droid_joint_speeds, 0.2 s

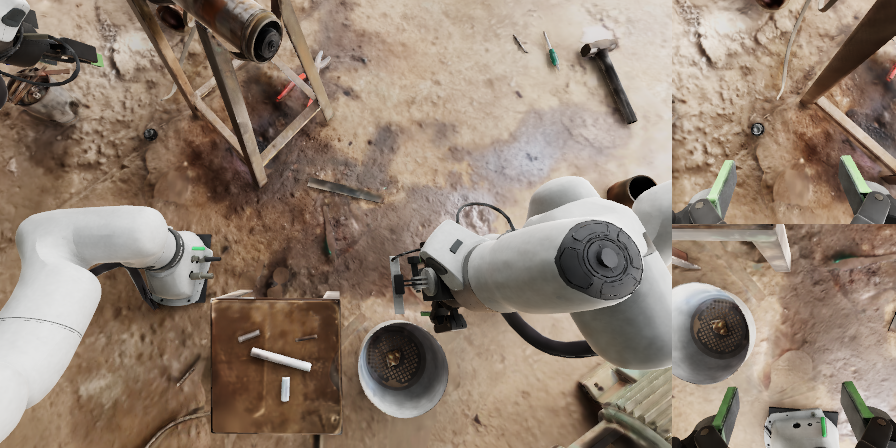R joints 110 -53 -3 -158 -2 117 14, -93 -161 327, -8 18 -98, 99 10 -6, 91. L joints 4 -62 7 -160 2 126 11, 350 531 386, 46 0 -89, -2 -100 -1, 91. Camera -94 -1 917, 20 1 -98, 1 -100 -1

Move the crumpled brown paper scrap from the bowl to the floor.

[0.46, 0.05, 0.00, 0.02, -0.03, -0.04, 0.10, 0.00, 0.00, 0.00, 0.00, 0.00, 0.00, 0.00, 0.00, 0.00]
